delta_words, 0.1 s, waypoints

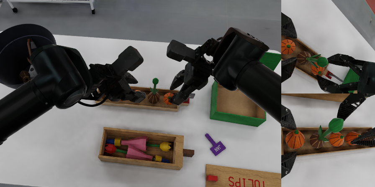R 108 781 367, -44 89 -9, 16 17 97, 50. L -5 741 374, 49 81 33, 51 5 -86, 43. Camera 831, 0 90 43, 100 0 0

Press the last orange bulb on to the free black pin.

R left 4 up 12 near 2 tipaway 10 tipleft 4 close 1 L right 0 tipaway 0 open 1
